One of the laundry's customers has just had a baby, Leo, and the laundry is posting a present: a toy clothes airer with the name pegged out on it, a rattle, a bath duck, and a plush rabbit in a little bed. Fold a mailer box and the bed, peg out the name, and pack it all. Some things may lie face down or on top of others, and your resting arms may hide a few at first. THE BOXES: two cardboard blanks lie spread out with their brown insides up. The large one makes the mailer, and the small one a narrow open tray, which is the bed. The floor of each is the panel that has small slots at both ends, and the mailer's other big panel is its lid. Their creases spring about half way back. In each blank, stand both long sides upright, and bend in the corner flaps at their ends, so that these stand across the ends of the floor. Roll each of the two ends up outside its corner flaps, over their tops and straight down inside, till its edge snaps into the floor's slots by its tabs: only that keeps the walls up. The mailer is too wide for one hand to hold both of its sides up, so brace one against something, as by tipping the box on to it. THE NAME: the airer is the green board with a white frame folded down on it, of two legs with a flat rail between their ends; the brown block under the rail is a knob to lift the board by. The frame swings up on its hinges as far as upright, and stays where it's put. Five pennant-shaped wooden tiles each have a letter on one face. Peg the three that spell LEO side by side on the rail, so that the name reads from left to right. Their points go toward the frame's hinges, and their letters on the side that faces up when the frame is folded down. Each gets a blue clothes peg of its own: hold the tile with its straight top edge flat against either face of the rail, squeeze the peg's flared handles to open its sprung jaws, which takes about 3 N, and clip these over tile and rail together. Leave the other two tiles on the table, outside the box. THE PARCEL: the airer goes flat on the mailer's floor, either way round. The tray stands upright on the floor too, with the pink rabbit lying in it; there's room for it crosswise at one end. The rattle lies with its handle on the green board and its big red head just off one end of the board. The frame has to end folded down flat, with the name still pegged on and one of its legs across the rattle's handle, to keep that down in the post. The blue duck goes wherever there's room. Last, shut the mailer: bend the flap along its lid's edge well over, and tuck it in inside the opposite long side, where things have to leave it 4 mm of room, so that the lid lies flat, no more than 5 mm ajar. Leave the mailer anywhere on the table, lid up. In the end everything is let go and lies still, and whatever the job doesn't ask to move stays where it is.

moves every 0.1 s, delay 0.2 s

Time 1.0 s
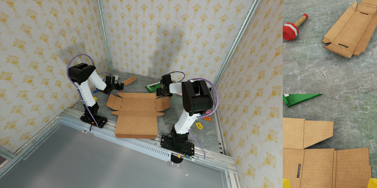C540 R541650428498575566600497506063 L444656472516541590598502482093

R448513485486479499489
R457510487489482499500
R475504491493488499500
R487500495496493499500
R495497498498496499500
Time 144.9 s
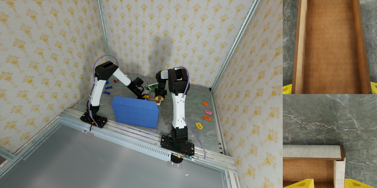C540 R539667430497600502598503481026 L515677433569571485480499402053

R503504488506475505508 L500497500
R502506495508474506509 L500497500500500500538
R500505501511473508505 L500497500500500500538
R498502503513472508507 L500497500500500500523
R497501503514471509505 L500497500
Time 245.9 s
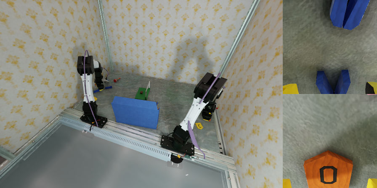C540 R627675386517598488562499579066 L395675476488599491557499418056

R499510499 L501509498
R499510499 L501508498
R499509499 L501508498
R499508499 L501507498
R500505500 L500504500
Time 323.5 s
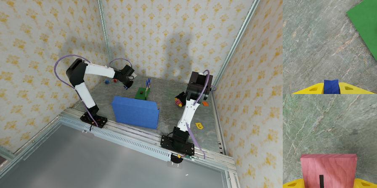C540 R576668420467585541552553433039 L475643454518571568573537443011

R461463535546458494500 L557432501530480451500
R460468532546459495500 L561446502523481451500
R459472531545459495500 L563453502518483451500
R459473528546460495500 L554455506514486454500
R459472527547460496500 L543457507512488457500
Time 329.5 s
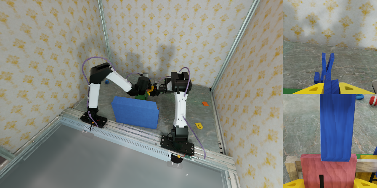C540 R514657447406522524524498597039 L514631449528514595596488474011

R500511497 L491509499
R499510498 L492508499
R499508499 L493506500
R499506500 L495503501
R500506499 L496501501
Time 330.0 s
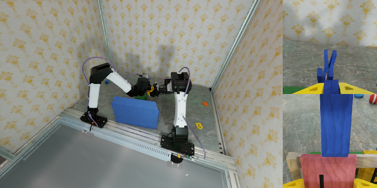C540 R514658446406523525525499597039 L513633449527514595596488474011

R500506499 L498500501
R500506499
R500506499
R500506499
R500505499
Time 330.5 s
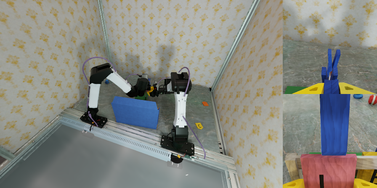C540 R514658447406523525526498597039 L512633449526513596596489475011

R500502499
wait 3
L500502499
L500504498
L499505498501500501500
L499506497
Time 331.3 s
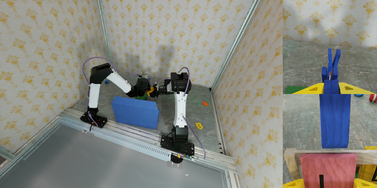C540 R514659446406523525526499597039 L512634449526513596596489476011

L500508497
L501509498
L501509498
L500506498
L501505498
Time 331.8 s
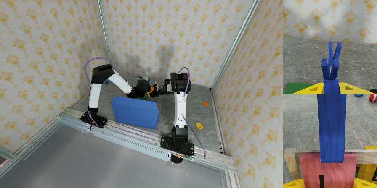C540 R514659446406523525526499597039 L512637449526513596597491476011

L501505499
L501507499
L501508499
L500505498
L500502498
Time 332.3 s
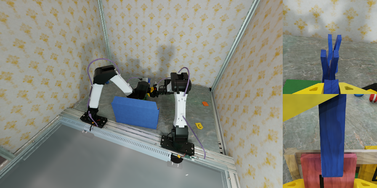C540 R514659446406523525526499597039 L512640449526513596597491476011

hold
hold
hold
hold
hold
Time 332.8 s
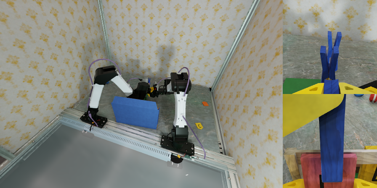C540 R514659446406523525526499597039 L512641449526513596596490476011

hold
hold
hold
L500500501500500500534
L500500500500500500534
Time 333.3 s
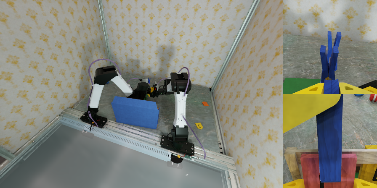C540 R514659446406523525526499597039 L512641448526512596596490475011

L500500500500500500518
hold
hold
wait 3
R500500501501500500514
R500500501501500500510
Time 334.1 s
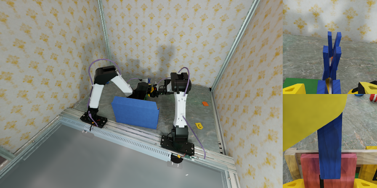C540 R514659446406523525526500597039 L512641448526512596596489476044

hold
hold
hold
hold
hold
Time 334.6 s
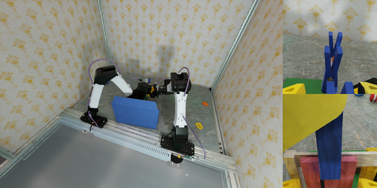C540 R514659446406523525526500597050 L512641448526512596596489476044

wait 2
R508498498 L498497493
R514496497 L496493487
R517495495 L495491483
R514494495 L496488487
R513491494 L494483491
R510488494 L493479493500498496500
R510486494 L493478492500499496500
R511484495502498502500 L494479491500499496500
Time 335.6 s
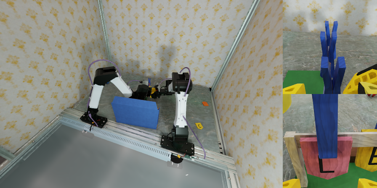C540 R518661445407525526527499596050 L512643443526513596596493474044

R511482496502498502500 L494481492500499497500
R510480496503498502500 L494483492499499497500
R509478497503498503500 L494484493499499497500
R506476499504498503500 L494484495499499496500
R504476500504498503500 L495486498500499496500
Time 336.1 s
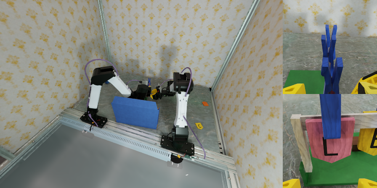C540 R521663444407526526527502596050 L511640440527513596596493474044

R503477501504497503500 L495487499500499497500
R502477501504497503500 L495487500500499497500
R502477502504498503500 L496486500500499496500
R503477502504498503500 L497487500500499496500
R503479502504499502500 L498492500
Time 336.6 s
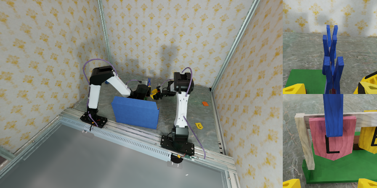C540 R522663443407526525526502596050 L510639439526513596596493475044

R502485502503499502500
R500493500
hold
R499503499
R500503500
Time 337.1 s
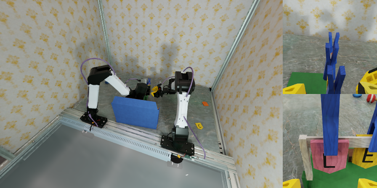C540 R523656444406523525525498597050 L509636439526512596596490475044

R500503500
R500503500
R500503500
R500503500
R500503500
R500503500
R500503500
R501499493494505497500 L497486508496502498500
R502495487489510494500 L494472515492504496500
R503489477482518490500 L484455526485507495505
R504482474478524486500 L475446537479509494505
R503481474475531483500 L465459544471511502506
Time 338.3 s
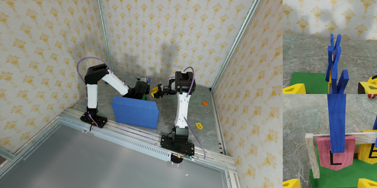C540 R523656440407526527529504596050 L507632440527516595596488475045

R500487475472535482500 L460481543464514511500
R496497476470540482500 L458515541459516521505
R498504478470545482500 L458539537455518528500
R499509484472549482495 L458554533454519529505
R501511489475552482495 L460561533455520528500
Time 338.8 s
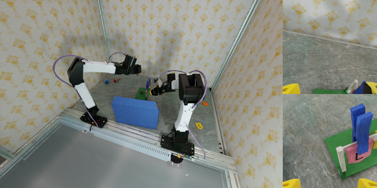C540 R519643429426550544559517579050 L488611464529542586595480477053

R503513496480555482494 L460564531458520525505
R505509504485558482500 L458559530462519521500
R505500515493558482500 L457551531468517517500
R505499522498557483500 L456544534472516514500
R508507522500554483500 L454541536477515512500
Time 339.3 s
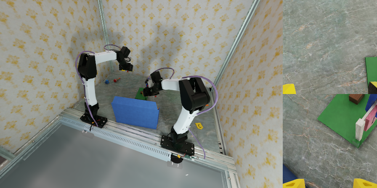C540 R509645422463576553591518537042 L468628484517583553596498473060

R510510519502550483500 L453540538480515511500
R514512519505540485500 L451542537483515509500
R517512521507532487500 L451543537485516507500
R520509515506522490500 L454544531486516504500
R517503511506515492500 L457543527488516502500
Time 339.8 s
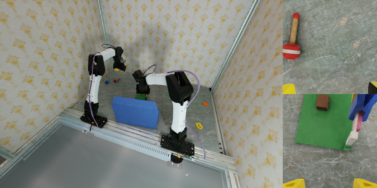C540 R504647429503582557599504489042 L447640505506594534593507464060

R513498507506510493500 L466539516489514500500
R511496507506508494500 L474535510490513498500
R509497507506507494500 L487527501491510497500
R508497507505506494500 L497520496492508496500
R507498506504505495500 L502517492493506496500
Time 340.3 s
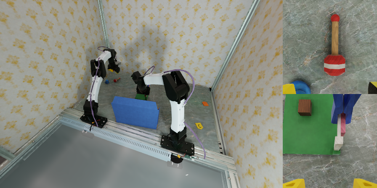C540 R506649431513581557598500478042 L430650517504596528588510453060

R505499504503504495500 L503515494494504496500
R504500502502502496500 L503516495494503496500
R503500501501501498500 L503516495494503496500
L502515496495502497500
L500511498497501498500
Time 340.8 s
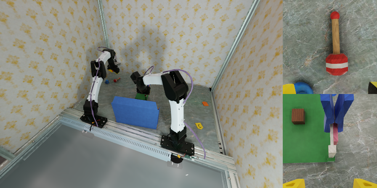C540 R508649432519578560596497473042 L430652517506597525586508449060

L498505499
L498503499
L498503499
hold
L500498501
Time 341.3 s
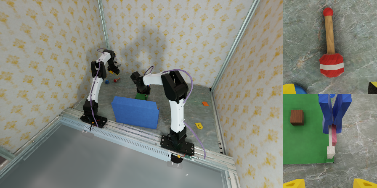C540 R508649432520578560596497473042 L430655516509597521585504448060

L500497501
L501497502
L501496502
L501494503
L501494503
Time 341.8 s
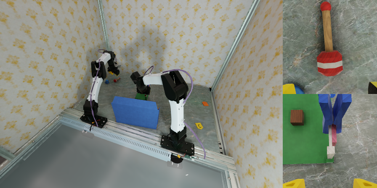C540 R508649432520578560596497473042 L430657515508598519585503448060

L500494503
L500494502
L501494501
R501506504 L499507501500499499500
R503512509500498501500 L497519500499497499500
R504517513501497501500 L496529498497496498500
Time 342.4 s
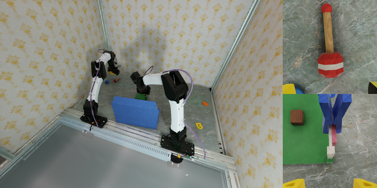C540 R508649432520578560596497473042 L430657515508598519585503448060

R505522516500496501500 L495528500498495497500
R503520513500496501500 L496515505501495497500
R498514509500497501500 L497511506503496497500
R496509505500497501500 L499510505503497498500
R496507503 L500511502502498498500
